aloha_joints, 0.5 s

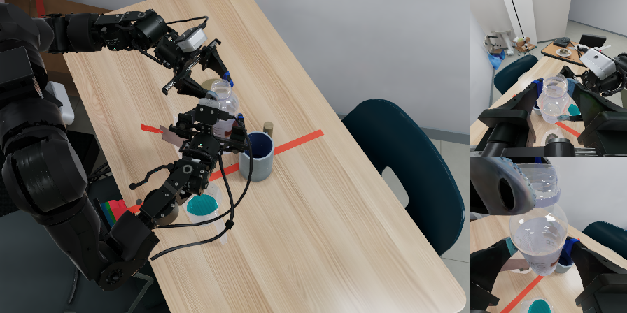R joints 7 19 -20 101 24 26 -24, 341 -1 251, 64 73 -26, 75 -66 1, 72. L joints -32 -39 35 103 -55 -25 30, 344 -5 325, 46 -85 -25, -88 -47 0, 38. Camera 96 -607 1145, 22 47 -85, 91 -41 0
[-0.550, -0.675, 0.614, 1.792, -0.951, -0.431, 0.529, 0.41, 0.115, 0.338, -0.347, 1.760, 0.420, 0.457, -0.416, 0.77]

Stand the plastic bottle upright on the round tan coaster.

[-0.551, -0.675, 0.611, 1.785, -0.940, -0.427, 0.531, 0.00, 0.112, 0.342, -0.346, 1.760, 0.418, 0.458, -0.411, 1.00]
